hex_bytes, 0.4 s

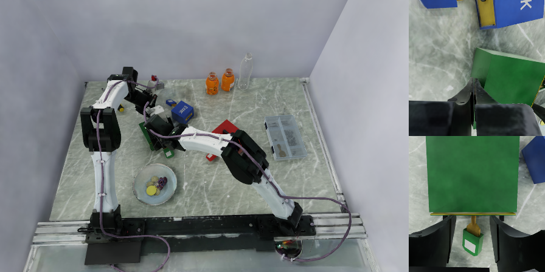R -167 890 524, -33 72 61, 87 -2 49, 50. L -221 897 649, 56 82 14, 65 -33 -68, 0. Camera 952, 0 85 52, 100 0 0

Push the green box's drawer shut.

82780682A8008008006E97F48258067D77E77E2FFF
